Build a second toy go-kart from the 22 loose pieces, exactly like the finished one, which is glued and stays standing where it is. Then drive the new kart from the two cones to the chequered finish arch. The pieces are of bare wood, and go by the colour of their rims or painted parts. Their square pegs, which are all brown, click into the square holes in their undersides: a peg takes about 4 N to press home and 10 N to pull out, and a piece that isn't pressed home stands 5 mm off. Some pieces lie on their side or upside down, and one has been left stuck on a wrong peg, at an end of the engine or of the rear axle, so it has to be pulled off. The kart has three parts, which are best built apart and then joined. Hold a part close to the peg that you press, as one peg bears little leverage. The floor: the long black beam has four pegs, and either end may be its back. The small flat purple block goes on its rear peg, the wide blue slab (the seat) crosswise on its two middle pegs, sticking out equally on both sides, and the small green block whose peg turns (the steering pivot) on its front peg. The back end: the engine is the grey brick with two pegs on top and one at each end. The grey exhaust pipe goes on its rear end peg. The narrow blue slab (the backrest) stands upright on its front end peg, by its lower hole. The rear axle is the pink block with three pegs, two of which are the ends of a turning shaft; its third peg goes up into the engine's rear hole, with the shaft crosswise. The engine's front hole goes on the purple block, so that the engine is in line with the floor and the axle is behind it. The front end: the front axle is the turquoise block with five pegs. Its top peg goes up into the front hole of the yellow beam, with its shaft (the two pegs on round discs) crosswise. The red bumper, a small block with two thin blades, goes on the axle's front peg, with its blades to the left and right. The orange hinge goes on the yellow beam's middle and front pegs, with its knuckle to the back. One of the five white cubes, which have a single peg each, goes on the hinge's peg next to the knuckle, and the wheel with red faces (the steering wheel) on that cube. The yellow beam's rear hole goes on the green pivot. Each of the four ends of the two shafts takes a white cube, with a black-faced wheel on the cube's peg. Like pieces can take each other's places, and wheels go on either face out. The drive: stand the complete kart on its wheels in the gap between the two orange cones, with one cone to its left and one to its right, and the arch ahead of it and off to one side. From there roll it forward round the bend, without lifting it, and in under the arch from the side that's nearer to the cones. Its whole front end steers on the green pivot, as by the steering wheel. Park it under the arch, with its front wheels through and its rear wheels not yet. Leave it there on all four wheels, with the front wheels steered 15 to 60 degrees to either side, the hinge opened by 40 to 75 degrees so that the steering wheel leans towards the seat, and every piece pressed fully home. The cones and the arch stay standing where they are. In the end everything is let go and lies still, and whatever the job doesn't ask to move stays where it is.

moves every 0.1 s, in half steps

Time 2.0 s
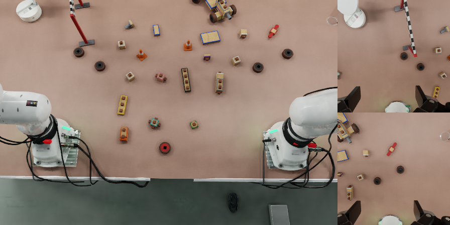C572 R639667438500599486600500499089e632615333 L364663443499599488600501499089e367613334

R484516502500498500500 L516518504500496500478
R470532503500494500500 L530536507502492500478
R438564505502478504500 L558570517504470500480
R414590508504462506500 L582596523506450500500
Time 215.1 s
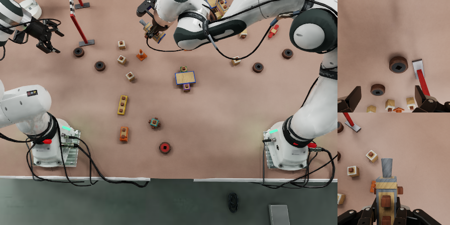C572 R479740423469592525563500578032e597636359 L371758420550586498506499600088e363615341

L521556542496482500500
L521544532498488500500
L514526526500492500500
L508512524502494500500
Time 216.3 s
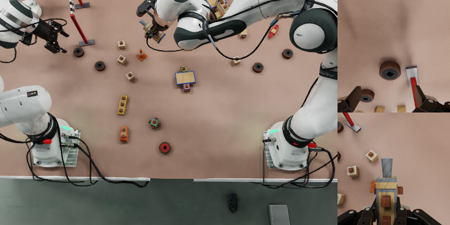C572 R479740423469592525563500578032e597636359 L374765424550587501499500600088e361618348

hold
hold
hold
hold
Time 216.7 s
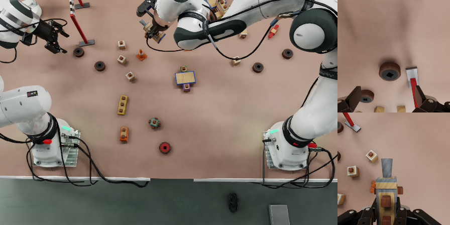C572 R479740423469592525563500578032e597636359 L374765425550587501499500600088e361618349

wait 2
R512484490502496498490 L504494500498496502500
R526470482502492498490 L510488500494492504500
R545446465506472488490 L514484500490482510500
R563426451508450480490 L516478498488476514500
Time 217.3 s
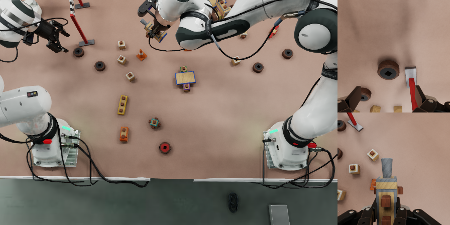C572 R482737421469592526557496582032e600633356 L376765426548588501492503600088e362618349

R577416439507434472490 L514476494486470520500
R585412432509426468490 L510470488486466524500
R591416428509420468490 L506468482486460526500
R591422426509418470490 L502468476487456528500
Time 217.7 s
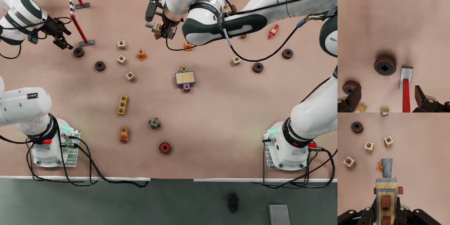C572 R493724413474595520522486596032e609624347 L379764428539592502472510595088e365617347

R595428426507416470490 L499468472487454530500
R597432426507416472490 L499468472489454530500
R599442422506416474490 L499470472491454528500
R599450420508416474490 L498474474492454526500
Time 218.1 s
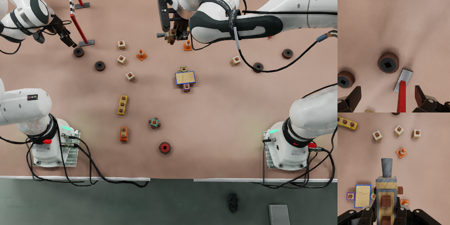C572 R506716402480597512478484596032e614617330 L382761428526596504447511584088e368616342

R601466416508414476490 L496478474494456526500
R598480414506414478490 L494482476496458526500
R595506418504414482490 L492490476498462522500
R585526420502414484490 L490498478498466520500
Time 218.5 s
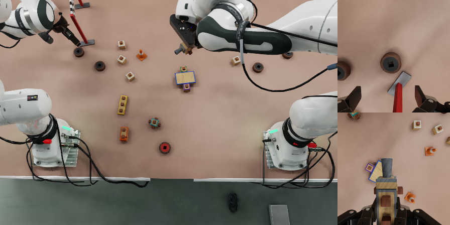C572 R522716391489599508438487577032e615615311 L383761428515599505428507569088e370615340

R563556429498412486490 L488506478500472518500
R545576437494410488490 L486512480500478516500
R519594452490410492490 L486518482500484512500
R501604468488410494490 L486524484500488510500
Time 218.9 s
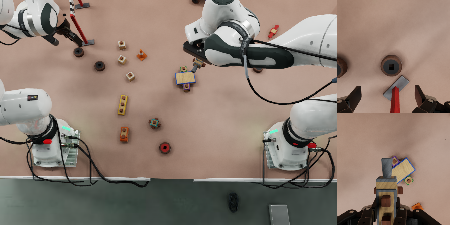C572 R533728383496600504410495544032e617615307 L383762427508599507420503560088e370615340

R484608480486410494490 L488526488500494508500
R472614487484412494490 L490528490500498506500
R462610491482422496490 L492522490
R458608493482430500490 L490514490
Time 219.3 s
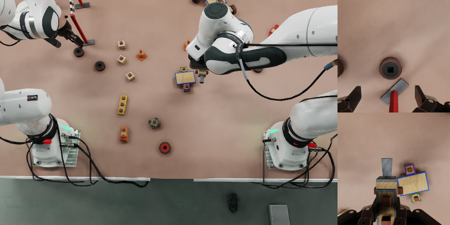C572 R535745381502600500400502506032e615615319 L383765427507599507418502557088e370616343

R458596495484450502490 L490508490
R458582497486464504490 L490504490
R460560499490478504490 L490502490
R462542501492484504490 L490502490
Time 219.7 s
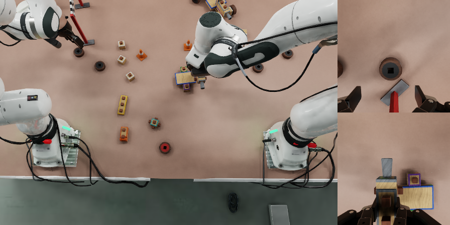C572 R534758380503600495400502490032e613618333 L383766427507600507418501558088e369616343

R464522503494490504490 L490502490
R466508503496492504490 L490500492
R466500503498494504490 L492500494
R468496503498494504490 L492498496
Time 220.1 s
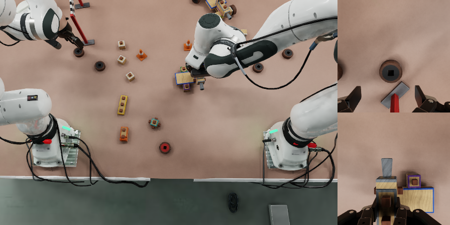C572 R533760380502600494401502489032e612619337 L382767426506600507419501558088e369616343

R468496503498494502490 L494496498
R470496503498494502490 L496496500
R474498500498494502490 L498494500
R484502500 L498494500
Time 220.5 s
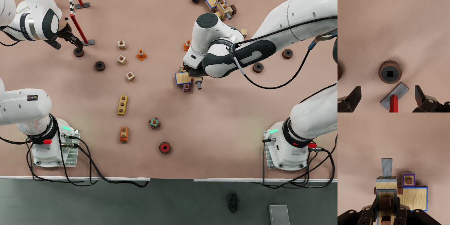C572 R530759381501600495401500487032e611619338 L382767426505600507419501558088e369616343

R494504500 L498494500
L498494500
L498494500
R504498500 L498496500
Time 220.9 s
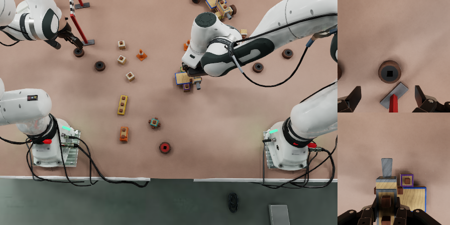C572 R529760381501600493401500487032e611620340 L382766426505600507419500558088e369616343

R504496498 L500496498
R504496498
R502496500
R502496500 L500500496
R502496500
R502496500
R502496500
R502496500
R502496500
R502496500
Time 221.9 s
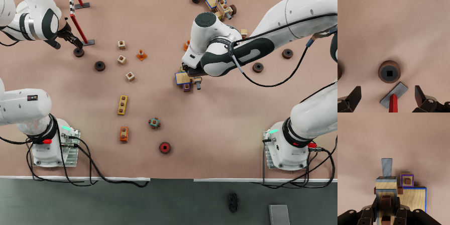C572 R529760381501600493401500486032e611620340 L381766426505600507419500558088e369616343

R502496500
R502498498
hold
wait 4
R494502484 L498514498
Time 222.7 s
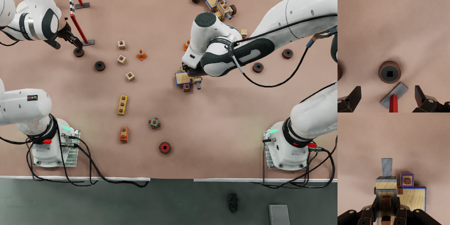C572 R529759381502600494401501486032e611620339 L381766425505600507419500558088e369616342

R485500468 L496528494
R477500454 L494540492
R471500449 L492550492
R471500449 L494562500
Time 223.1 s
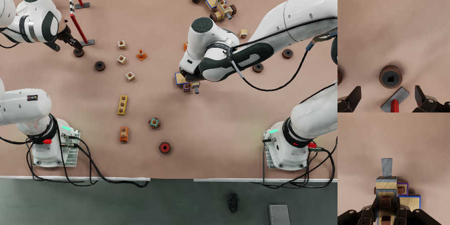C572 R526759374502600493401501484032e610620338 L380768423505600506419500558088e369616343

R471498451500506500490 L500572506
R471498453500506500490 L504576512
R471500453500506502490 L508576514
R479500466500506500490 L510566516
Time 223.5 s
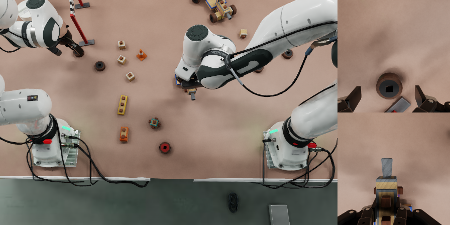C572 R522759367502600493401501484032e609620337 L379775422504600507419500559088e368618349

R488500482 L512552518
R494504496 L510540520
R496506502 L510532520
R498512502 L508528520e513520538
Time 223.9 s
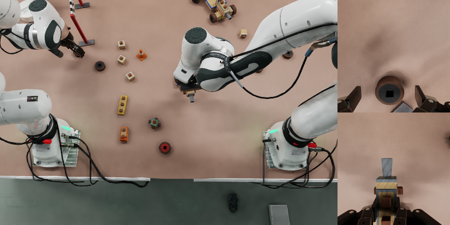C572 R521759365502600493401501485032e608620336 L380778422505600506419500559088e368620353

R498518502 L508528518e513518536
R496528502 L510528518
R494536502 L510528516
R490542504 L506528516
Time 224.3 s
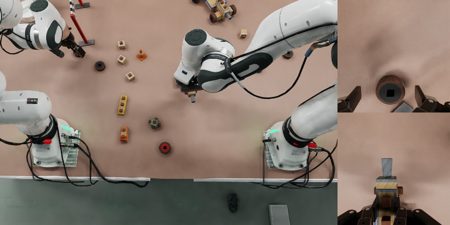C572 R523760365504600495401503485032e608620337 L380779422504600506419500558088e369620354

R484548504498504504490 L504528518
R482548504496504506490 L504528518
R482546504496504506490 L504528518
R482540504496504504490 L504526512
